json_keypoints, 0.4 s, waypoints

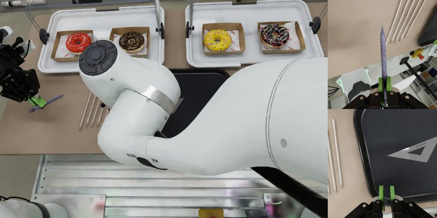R 286 125 63, 14 -2 -99, -16 -99 0, 14. L 304 398 125, -45 -51 -73, 21 -86 47, 9. Camera -6 2 712, 43 6 -90, 1 -100 -7
{"right": {"points": [269.1, 127.4, 181.9, 288.7, 141.4, 63.2, 283.4, 107.9, 63.2]}, "left": {"points": [358.4, 458.5, 212.9, 307.0, 385.5, 131.4, 301.1, 410.3, 118.0]}}

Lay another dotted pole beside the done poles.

{"right": {"points": [272.5, 247.3, 175.0, 296.2, 259.7, 56.7, 290.8, 225.7, 57.1]}, "left": {"points": [358.2, 458.5, 212.9, 306.1, 389.3, 129.3, 301.9, 406.5, 120.0]}}
